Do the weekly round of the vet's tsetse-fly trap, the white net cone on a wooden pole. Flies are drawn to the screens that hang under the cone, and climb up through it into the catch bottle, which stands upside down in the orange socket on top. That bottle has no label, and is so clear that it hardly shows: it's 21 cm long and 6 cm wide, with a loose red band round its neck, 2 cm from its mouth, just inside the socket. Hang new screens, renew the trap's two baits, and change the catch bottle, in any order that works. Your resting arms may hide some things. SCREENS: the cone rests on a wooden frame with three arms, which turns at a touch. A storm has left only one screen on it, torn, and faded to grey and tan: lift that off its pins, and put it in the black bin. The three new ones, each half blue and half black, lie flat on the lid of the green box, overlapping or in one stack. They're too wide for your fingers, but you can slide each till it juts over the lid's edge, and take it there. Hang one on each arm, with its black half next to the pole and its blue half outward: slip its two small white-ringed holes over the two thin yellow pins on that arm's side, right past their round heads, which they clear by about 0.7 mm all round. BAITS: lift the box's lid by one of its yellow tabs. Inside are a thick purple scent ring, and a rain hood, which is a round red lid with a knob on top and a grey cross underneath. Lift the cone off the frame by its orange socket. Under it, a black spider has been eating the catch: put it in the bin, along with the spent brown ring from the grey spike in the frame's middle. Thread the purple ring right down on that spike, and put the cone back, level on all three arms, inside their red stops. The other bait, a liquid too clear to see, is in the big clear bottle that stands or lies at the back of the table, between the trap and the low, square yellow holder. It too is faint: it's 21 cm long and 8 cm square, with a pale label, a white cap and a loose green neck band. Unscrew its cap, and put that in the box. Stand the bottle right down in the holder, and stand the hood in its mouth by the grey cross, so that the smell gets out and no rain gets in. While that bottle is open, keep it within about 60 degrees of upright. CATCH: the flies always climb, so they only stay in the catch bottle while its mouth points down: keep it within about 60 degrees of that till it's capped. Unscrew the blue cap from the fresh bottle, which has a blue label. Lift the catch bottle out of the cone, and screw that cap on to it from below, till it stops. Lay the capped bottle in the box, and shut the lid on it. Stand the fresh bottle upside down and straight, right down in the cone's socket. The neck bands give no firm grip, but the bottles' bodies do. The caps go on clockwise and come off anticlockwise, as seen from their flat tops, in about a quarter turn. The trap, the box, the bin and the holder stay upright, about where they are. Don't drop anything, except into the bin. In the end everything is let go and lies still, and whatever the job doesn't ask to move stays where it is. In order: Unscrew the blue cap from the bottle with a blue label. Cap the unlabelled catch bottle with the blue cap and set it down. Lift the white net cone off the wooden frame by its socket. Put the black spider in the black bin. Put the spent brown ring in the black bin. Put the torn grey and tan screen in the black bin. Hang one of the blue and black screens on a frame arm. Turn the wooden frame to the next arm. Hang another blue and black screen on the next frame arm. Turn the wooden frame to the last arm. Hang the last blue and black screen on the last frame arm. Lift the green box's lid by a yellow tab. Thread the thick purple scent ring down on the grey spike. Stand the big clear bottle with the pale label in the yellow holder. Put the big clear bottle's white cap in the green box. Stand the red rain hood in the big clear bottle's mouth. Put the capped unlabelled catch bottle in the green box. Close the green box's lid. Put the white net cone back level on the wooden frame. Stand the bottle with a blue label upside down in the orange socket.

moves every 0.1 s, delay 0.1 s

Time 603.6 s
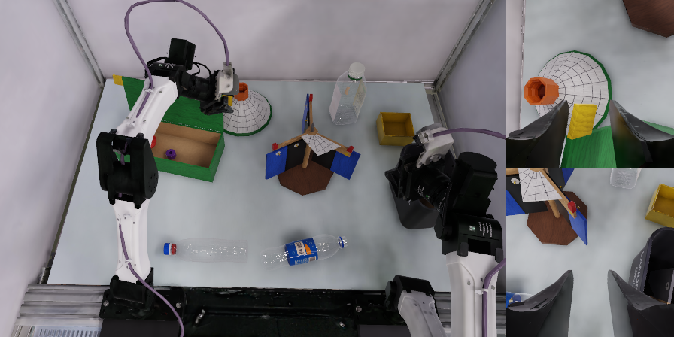C559 R573677357468537587594500535036 L485699419584551520500537407037

L464480491500499500500
L470483494
L483494493
L493501494
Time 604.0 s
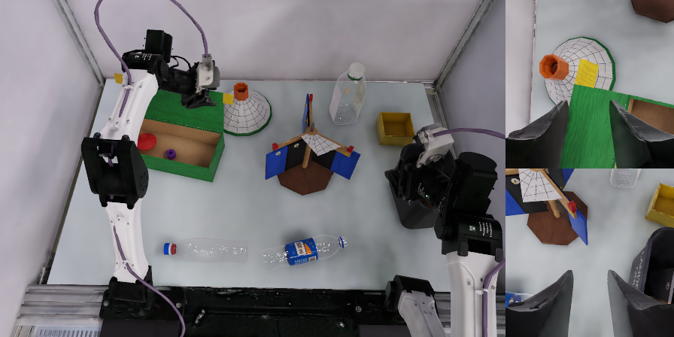C559 R573677357468537587594500535036 L474691419583550524502540408037

L490506492491490503500
L481506492486479506500
L472505490483469507505
L466504491484463508505
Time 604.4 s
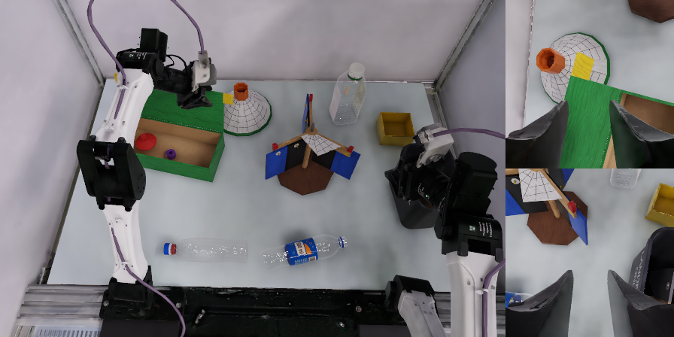C559 R573677357468537587594500535036 L472689416581552526508534406038

L460519495482458507500
L455534501481455506500
L449555507480451505500
L445569510479449505500
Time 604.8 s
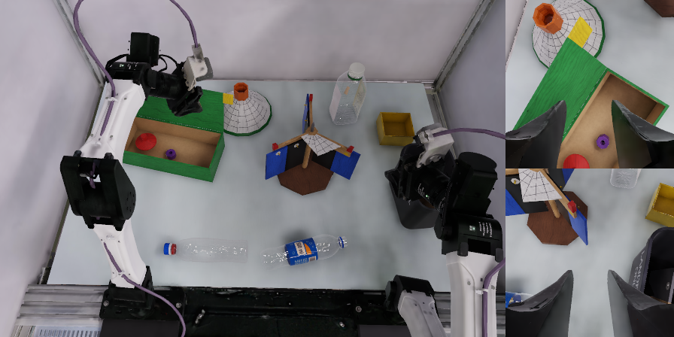C559 R573677357468537587594500535036 L464688411567561543538521410041

L442575507480448504500
L442573504483447504500
L443563496486449503500
L445552490490451503500
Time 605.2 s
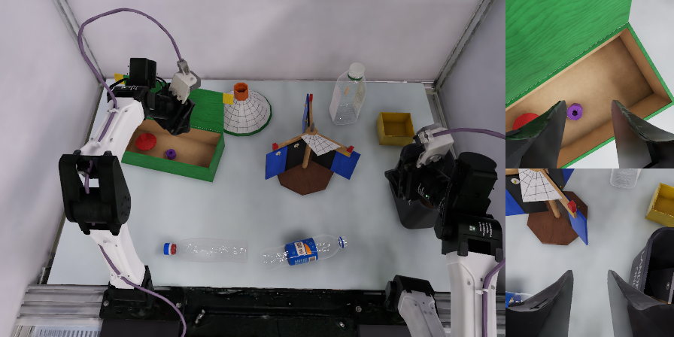C559 R573677357468537587594500535036 L452709409543574551573504432041

L454536489494459503500
L461526488497466504500
L473516495499477504500
L481512499500485504500
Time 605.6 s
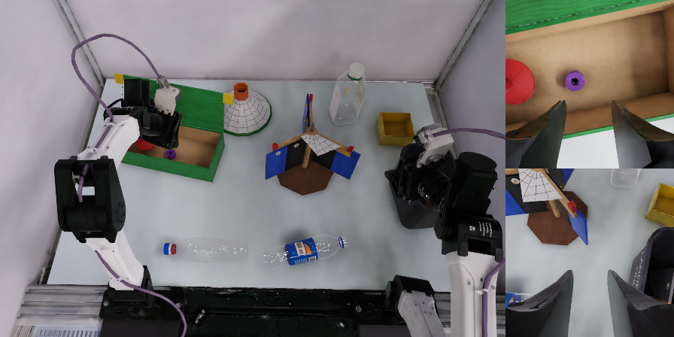C559 R573677357468537587594500535036 L442719404524580555592499461041

L485510503500490504500
L487512501499492504500
L487513500499494504500
L488512500499494504500
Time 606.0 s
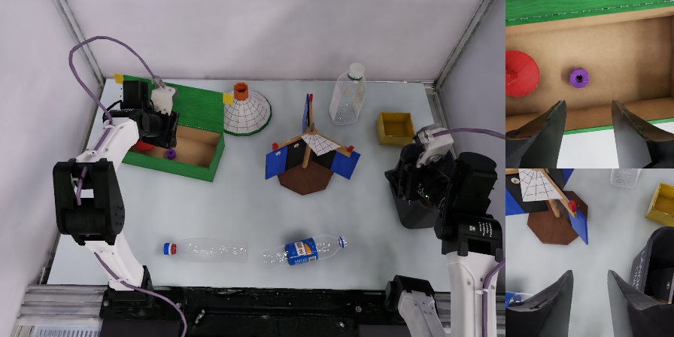C559 R573677357468537587594500535036 L441719405520579558594500467041

L490512499499495503500
L493508500499497502500
L496506500
L498504501
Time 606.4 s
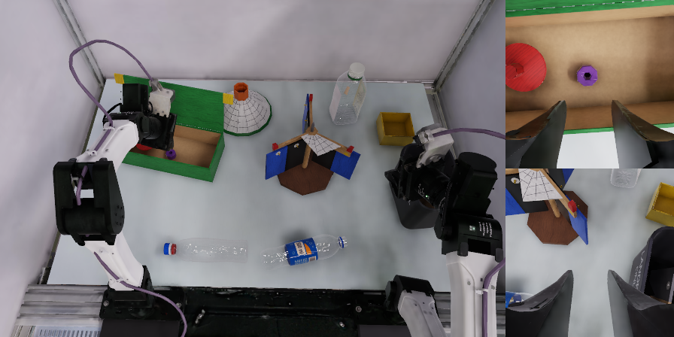C559 R573677357468537587594500535036 L438721405516580558596502471041

L500504500
L501504499
L501504499
L501504499
L501504499
L501503499
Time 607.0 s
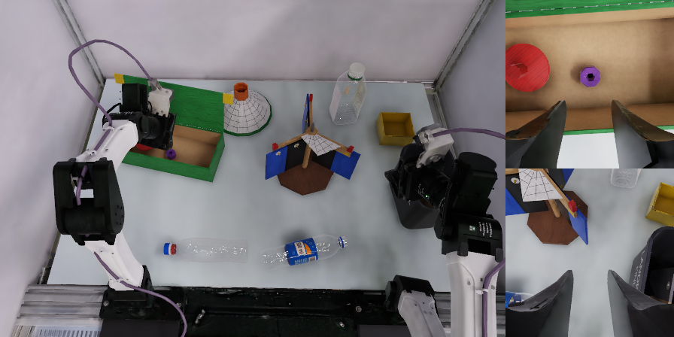C559 R573677357468537587594500535036 L437721405515580559596503471041

L501502499
hold
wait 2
L503512505501500500500
L504525512502500500500
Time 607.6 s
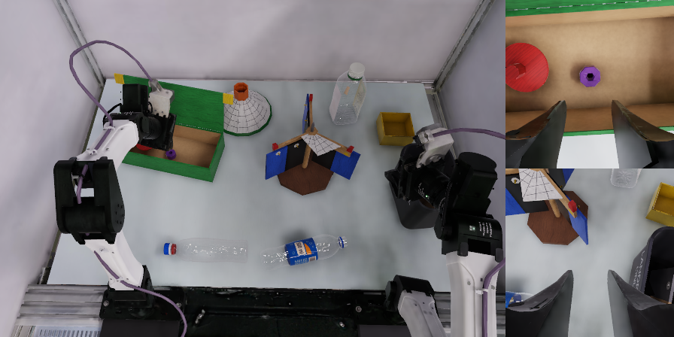C559 R573677357468537587594500535036 L437722405515580558596503471041

L505532513
L506532513
L505523513503500500500
L504517515505500500500
